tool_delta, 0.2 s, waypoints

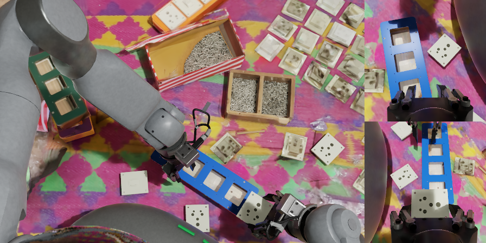R 185 1151 133, -34 91 22, 55 0 83, 75. L 10 1212 237, 18 97 -17, -69 0 -72, 42. Camera 1304, 0 95 31, 100 0 0

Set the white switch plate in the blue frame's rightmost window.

R521505518500500500475 L484514491496500516542
